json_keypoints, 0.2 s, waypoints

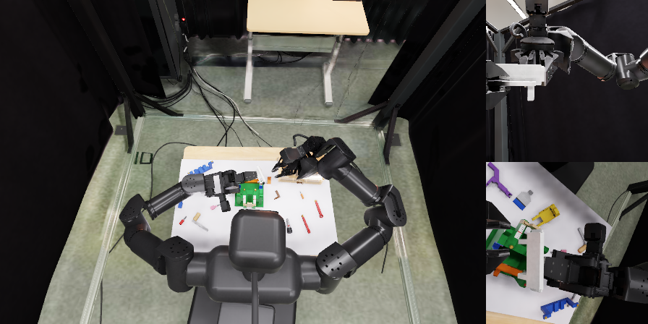R 390 -96 327, -18 60 -78, 89 43 13, 20. L 396 -8 289, 12 -94 32, 27 -28 -92, 4. Camera -88 36 1337, 46 1 -89, 3 -100 1
{"right": {"points": [412.4, -168.6, 420.2, 372.6, -104.9, 324.5, 408.1, -87.6, 329.6]}, "left": {"points": [382.1, 104.7, 250.7, 399.8, -11.4, 278.2, 393.2, -4.6, 300.6]}}

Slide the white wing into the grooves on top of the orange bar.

{"right": {"points": [411.2, -164.6, 416.6, 370.9, -101.2, 320.8, 407.5, -83.4, 325.9]}, "left": {"points": [382.1, 104.6, 250.8, 399.1, -10.9, 280.3, 393.6, -5.2, 298.7]}}
